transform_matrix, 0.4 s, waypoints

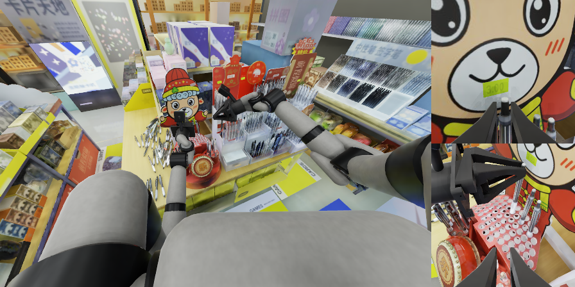R 579 46 332, 12 84 -53, 99 -15 -1, 10. L 622 192 287, 100 1 6, 1 -100 0, 11. Base. Camera 64 63 676, 71 -3 -71, -2 -100 2
right matrix: 0.083 0.989 0.121 0.579 0.519 -0.147 0.842 0.046 0.850 -0.007 -0.526 0.332; gripper: 0.010
left matrix: -0.064 0.010 0.998 0.622 -0.004 -1.000 0.009 0.192 0.998 -0.003 0.064 0.287; gripper: 0.011
base: 0.000 0.000 0.000

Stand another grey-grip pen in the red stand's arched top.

right matrix: 0.085 0.989 0.121 0.579 0.519 -0.148 0.842 0.046 0.850 -0.009 -0.526 0.332; gripper: 0.011
left matrix: -0.061 0.009 0.998 0.621 -0.004 -1.000 0.009 0.192 0.998 -0.003 0.061 0.275; gripper: 0.000
base: 0.000 0.000 -0.001
